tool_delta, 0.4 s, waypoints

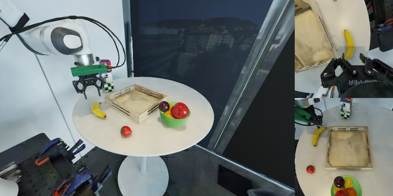R -286 297 528, 2 100 -1, -85 1 -53, 65. Camera 397, 1 49 87, 100 -3 0

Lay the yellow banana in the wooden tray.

R504499584500497497499
